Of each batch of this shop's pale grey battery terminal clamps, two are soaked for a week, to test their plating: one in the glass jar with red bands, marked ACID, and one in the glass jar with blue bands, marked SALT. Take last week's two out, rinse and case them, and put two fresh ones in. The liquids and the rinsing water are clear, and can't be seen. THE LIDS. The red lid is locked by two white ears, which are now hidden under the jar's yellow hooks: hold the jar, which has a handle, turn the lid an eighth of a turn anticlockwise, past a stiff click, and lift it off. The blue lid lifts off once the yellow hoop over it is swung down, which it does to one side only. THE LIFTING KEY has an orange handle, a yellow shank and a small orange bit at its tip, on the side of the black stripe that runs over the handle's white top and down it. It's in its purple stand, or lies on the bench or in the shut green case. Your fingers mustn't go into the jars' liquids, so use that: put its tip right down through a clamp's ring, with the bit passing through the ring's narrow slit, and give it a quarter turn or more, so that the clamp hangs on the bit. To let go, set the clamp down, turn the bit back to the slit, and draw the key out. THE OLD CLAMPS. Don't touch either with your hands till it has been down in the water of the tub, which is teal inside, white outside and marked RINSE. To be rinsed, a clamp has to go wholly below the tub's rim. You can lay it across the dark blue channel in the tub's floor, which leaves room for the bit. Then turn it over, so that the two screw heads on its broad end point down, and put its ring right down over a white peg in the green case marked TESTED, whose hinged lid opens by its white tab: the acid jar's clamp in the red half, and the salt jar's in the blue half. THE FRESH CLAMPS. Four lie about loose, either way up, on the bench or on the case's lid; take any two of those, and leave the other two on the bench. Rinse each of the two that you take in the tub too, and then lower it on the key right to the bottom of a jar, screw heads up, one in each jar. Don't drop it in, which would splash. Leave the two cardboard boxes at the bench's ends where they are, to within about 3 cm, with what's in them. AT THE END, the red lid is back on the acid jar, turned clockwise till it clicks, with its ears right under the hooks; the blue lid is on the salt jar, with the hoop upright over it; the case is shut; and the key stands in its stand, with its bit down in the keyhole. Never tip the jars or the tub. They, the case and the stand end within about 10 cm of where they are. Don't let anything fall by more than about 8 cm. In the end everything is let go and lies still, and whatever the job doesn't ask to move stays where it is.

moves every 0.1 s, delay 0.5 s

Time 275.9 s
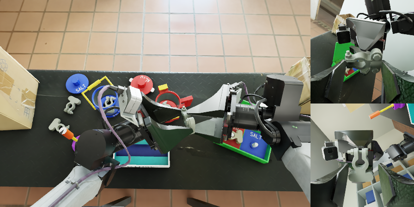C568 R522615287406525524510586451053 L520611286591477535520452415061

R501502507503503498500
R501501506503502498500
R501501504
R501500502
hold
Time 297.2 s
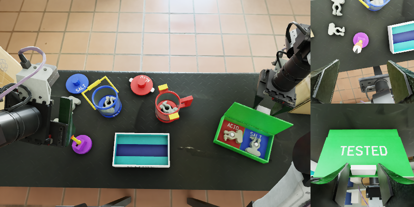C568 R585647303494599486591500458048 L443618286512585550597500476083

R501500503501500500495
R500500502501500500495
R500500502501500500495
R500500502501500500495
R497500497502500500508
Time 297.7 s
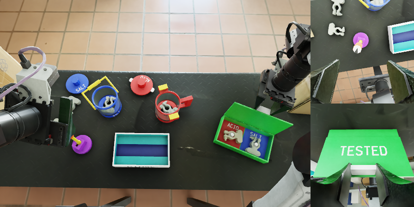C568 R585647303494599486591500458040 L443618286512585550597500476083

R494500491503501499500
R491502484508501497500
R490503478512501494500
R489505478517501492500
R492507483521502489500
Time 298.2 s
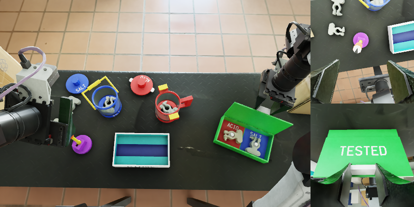C568 R585647303494599487591500458040 L443618286512585550597500476083

R494509488525502488500
R495510491528502486500
R496511493530503486500
R496512493530503486500
R498513496531504485500
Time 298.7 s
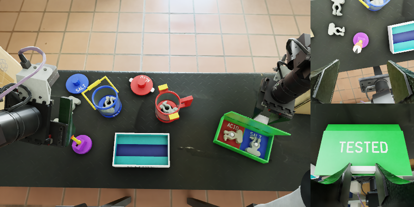C568 R581646294500600503591501459040 L443618286512585550597500476083

R500514497532505485500
R502514499533505484500
R503514500534505484500
R503516500533505485500
R503517500533504486500
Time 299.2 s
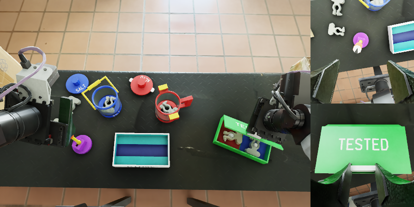C568 R577650285516592537591501459040 L443618286512585550597500476083

R502518501527503489500
R501517501523502491500
R502506506517503494500
R503501508512503496500
R503497509508503498523
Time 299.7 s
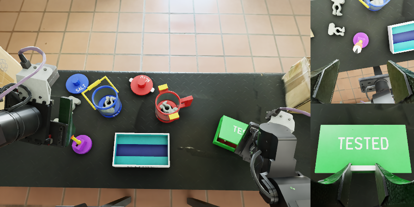C568 R574657279529567568592500460040 L443618286512585550597500476083

R503496509508503499523
R503497508507503499515
R504499506506503499500
R503499505505503499500
R502497505504502499500
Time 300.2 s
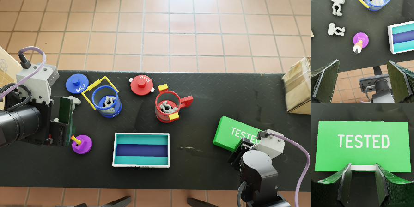C568 R573662278533554577592500461047 L443618286512585550597500476083

R501496505503501500500
R501497503
R500499501
hold
hold
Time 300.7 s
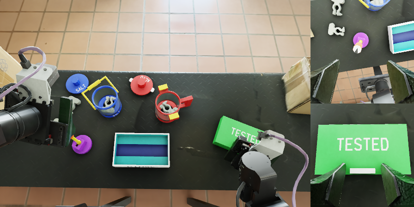C568 R574661279535550579591501459062 L443618286512585550597500476083

hold
R498495493496498499500 L504500509500493500470
R496488486493496499500 L509500519499486500470
R491473486491490499500 L523500535498482500481
R485458489490483500500 L533499546498480500500
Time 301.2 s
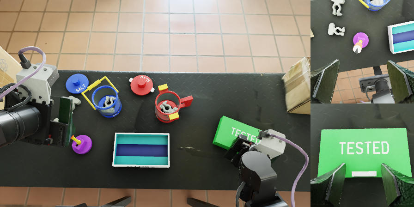C568 R574661280535549580591502459062 L443618286512585550597500476083

R489455491484477501500 L539498555498478501500
R495460488476473501500 L540497559499476501500
R501460488470470501500 L540500562500475501500
R496457489466464503500 L540504563501475501500
R492452494469462505500 L539516560501476501500
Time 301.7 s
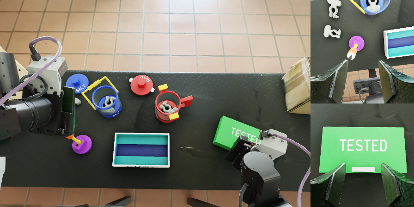C568 R572650279529551581594500466062 L454619296510588547599497484053

R491449496472462507500 L538527558501477501500
R489458495478468507500 L533542550500479502500
R489466493483474507500 L529551545500482502500
R485484485488481506500 L524558538500484502500
R485492482492487506500 L523559536501486502500
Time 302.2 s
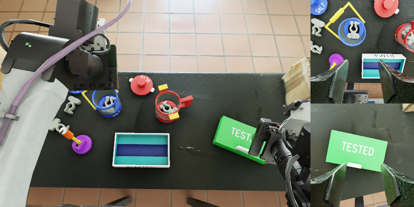C568 R579628282512574566599493490062 L474622321501589546600496506053

R486498482494492505500 L519553532502489502500
R488497485495495505500 L516547527503492502500
R490496489497496504500 L508537517503494503500
R490495490498496504500 L501532509502495503500
R492496492498497504500 L497524502501497504500
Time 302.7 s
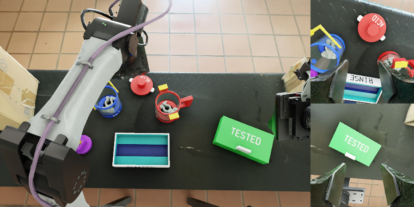C568 R580619285497584554599495513062 L486645335493592540597497523053

R494497494498498503500 L496521497498497505500
R497498496 L496516497498498505500
R499500498 L496514497498498505500
L496514496498498505500
L495514496498498505500
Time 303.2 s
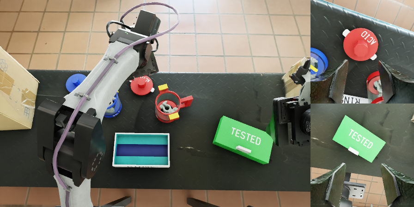C568 R578618282492585552599499517062 L490655341493591542596495527053

L496513495498499504500
L497510496498499503500
L498505497
hold
hold
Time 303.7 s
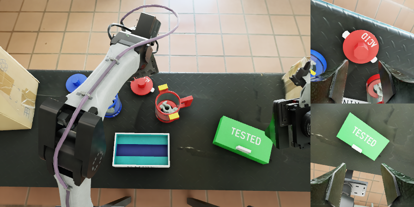C568 R577618281490586551598500518062 L490657341491590542596497528053

hold
L501507501
L502514504500501499500
L502518504
L502520504
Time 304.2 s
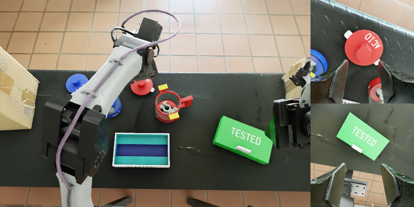C568 R577618281490586551598501518062 L489659340488591540596500529053

L501519503
L501516503
L501510503
L501505503
L501502504
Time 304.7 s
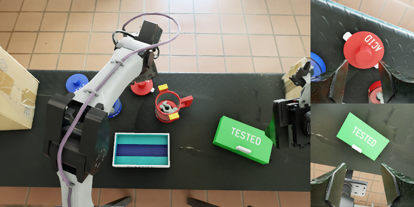C568 R577618282490586551598501518062 L489664340488591540596500529053

L501502502
L500502501
L500502501
hold
hold
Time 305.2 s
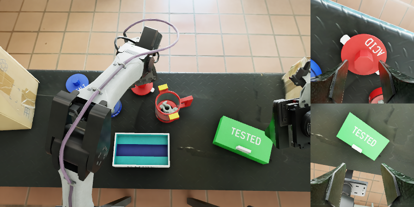C568 R577618282490586551598501518062 L489668341488591541596500529053

hold
hold
hold
hold
hold
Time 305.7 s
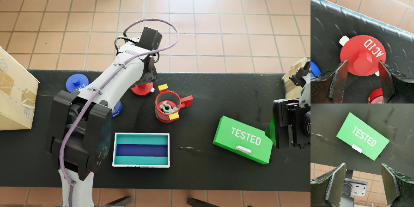C568 R577618282490586551598501518062 L489668341488591541596500529053

hold
hold
R497498507495510504478 L500499501500500500460
R494496513489519509478 L500499501500500500460
R488488532485528515486 L499488497498500501463
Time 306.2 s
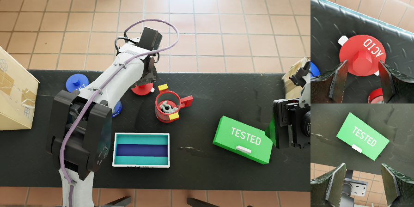C568 R577618282490586551598501518062 L490668341489591540596499528053

R480485542481533520500 L497478493496500502471
R472484547481536525500 L497463493497500502471
R466486545481539528500 L497452493498500501471
R459491536482539532500 L498438493501499500490
R452494531484539534500 L498426492503499499490
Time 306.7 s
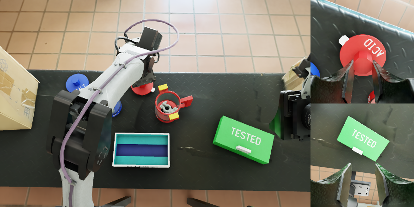C568 R577617289492588547600507505041 L490668341489591540596499528030

R445506521481537535500 L506411496509498497490
R442515518478536534500 L513400499514497494490
R442535512471533530500 L529411495516497493490
R443550509467530526500 L541428489515497492490
R446566503462526522500 L543454478510496494490
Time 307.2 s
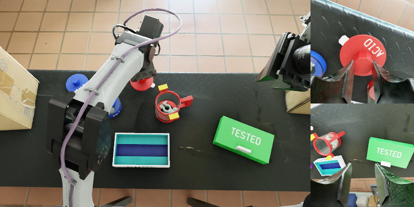C568 R570612314483590541586533461041 L490656341489591539596500528030

R449573499460523519500 L540470473507495495490
R454571496461520516500 L529475457503494497490
R458567493463518514500 L521474443501494499490
R465552491469514511500 L509478435499495501490
R472540490475511509500 L502479436500496501490
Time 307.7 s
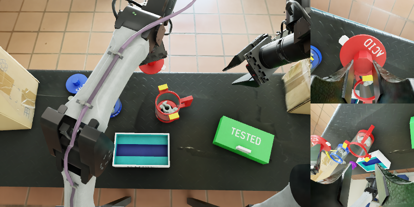C568 R549629320465592518549534420041 L506634341497586551596489525030

R480521489483507507500 L491494452500495501490
R485509488488505505500 L484509469500494502490
R488503487490503504500 L486511487501494502490
R489503486490502504500 L492507498504495501490
R490503485490501504500 L497499505505495500490
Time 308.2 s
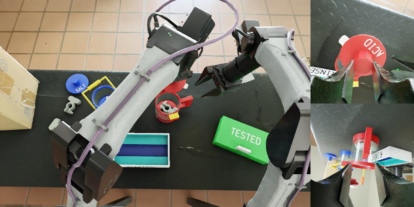C568 R539652322456590494532509406041 L516635322498589546597491523030

R490503485491500503500 L497500506504495501490
R492504485491500503500 L497497505504495501490
R495503487492500502500 L497497504504496501490
R498502489493500501500 L497496504504496501490
R500500493496500500500 L496496504504496501490
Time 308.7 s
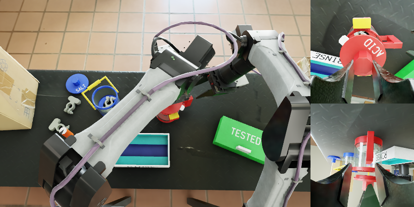C568 R537654323454589493528507404041 L513643313493591540597497525030

R501499496 L496496503503496501490
R501499498 L496496503503496501490
L496497502503497501490
L497497501502498501490
L498497500
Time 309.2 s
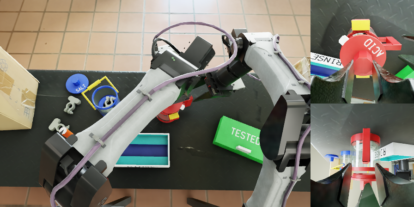C568 R535655319452587487528501404041 L513643314493591540597496525030

L499497499
L500498499
L500498498
L500498498
L500498498
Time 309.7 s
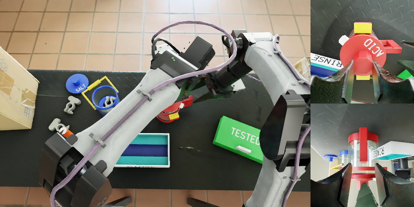C568 R535655319452587486528500404041 L512643315490590542596497528030

L500498498
L500498499
L500498499
L501497499
L501497499
L500497499
L500497499
L500498499
L500498499
L500498499
L500498499
R496505501 L500500499
R493510502501501500500 L501502498499500499490
R491514503 L501504498
R492511506504501500500 L501505498
R493508508504500500500 L501505498
R494507507504500500500 L502503499
R493507506504500500500 L503502500
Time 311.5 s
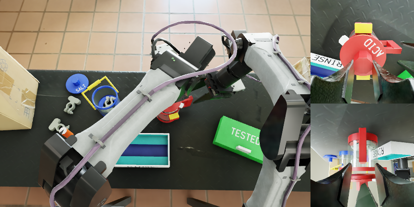C568 R535657317452586485528498404041 L512643314490590543596497529030

R493509504 L503501500
R493509503502500500500 L503501500
R493507505 L503501500
R495504506503500501500 L503501500
R496503506 L502501501
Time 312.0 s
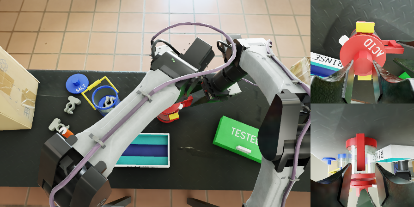C568 R533660317452586485528498404041 L512644314489590542596498529030

R497502506 L502501501
R497502506
R497502506
R497502506
R497502505
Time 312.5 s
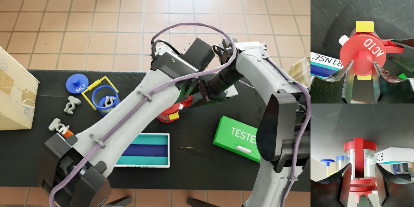C568 R531662316452586484528498404041 L512644314490590542596498528030

R497502503
R498501502
R498501501
hold
hold
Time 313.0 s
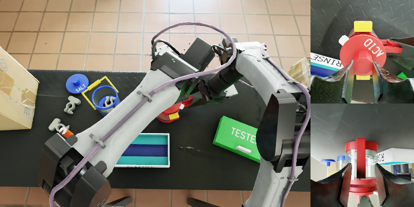C568 R531662317452587486528500404041 L512644314491590542596497528030

L499504500499500501490
L499507500
L499509500498500502490
L499512500497500502490
L500513500497500503490
L500515500496500503490
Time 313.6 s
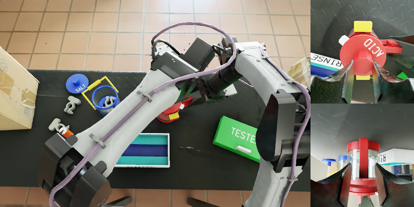C568 R531662318452587487528501404041 L512644314491590542596497528030

L500518500496500504490
L500521500495500504490
L499523500494500505490
L499521500495500504490
L499517500496500504490
L499514499496500503490
L499514499496500503490
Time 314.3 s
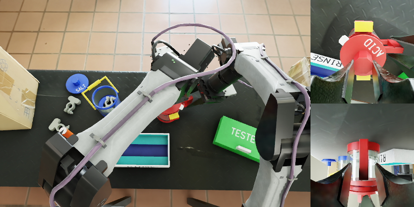C568 R531662318452586486528500404041 L512645314490591541596497528030

L499514499496500503490
L499514499496500503490
L499513499496500503490
L500500500500500500490
hold
hold
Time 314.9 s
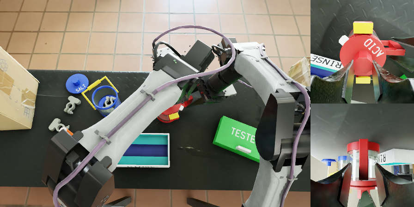C568 R531662318452586486528500404041 L513647314489591540596499528030

hold
R500499500500500500460
R500499500500500500460
R500499500500500500479
R500499500500500500487
R500499500500500500487
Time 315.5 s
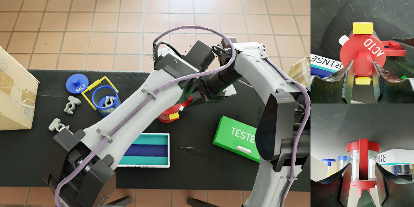C568 R531662318452586486528500404031 L513647314489591540596499528030

R500499500500500500487
L501500501500509500490
L503500501500517500490
L504500501500524500490
L503500501500528500490
L503500500499530500490
L503500500499531500490
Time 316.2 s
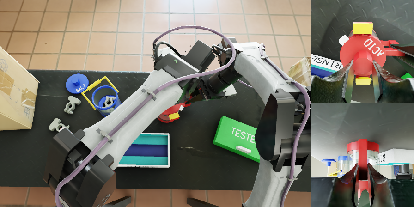C568 R531662317452586486528500404014 L513647314489591540596499528030

L503500499499531500490
L504500498499532500490
L504500498499533500490
L503500497499533500490
L503501497499532500490
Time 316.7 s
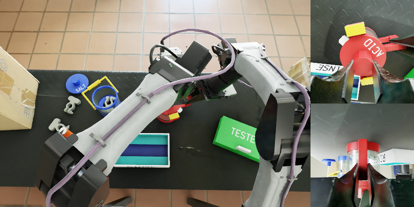C568 R531662317452586486528500404014 L513647314501591542600500499030

L502501497499532500490
L501501497499529500490
L501501497499525500490
L501501497499519500490
L501501497499513500490
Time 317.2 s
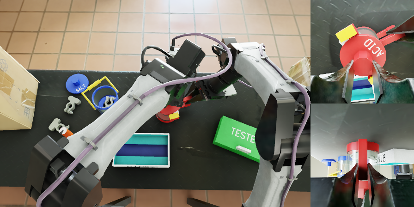C568 R531662317452586486528500404014 L514647314513591540596500471030

L501501497499509500490
L500501497499507500490
L500501498499507500490
L500501498499507500490
L500501498499506500490
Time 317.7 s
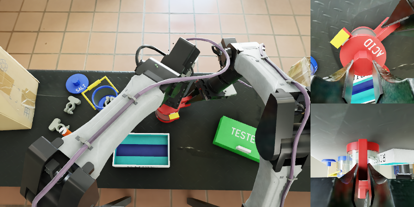C568 R531662317452586486528500404014 L514647314521591536587500451030

L500501497499506500490
L500501497500505500490
L500501497500505501490
L500501497500504501490
L500501497499504501490
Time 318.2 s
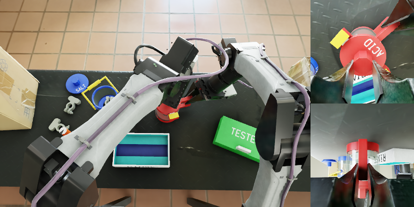C568 R531662317452586485527499404014 L514647314522591535586499449030

L500501497499504501490
R500500501502499500527 L500501497499504501523
R500500501502499500527 L500501497499504501523
R501500502501500500522 L500500498499501501520
L500497501500496500500
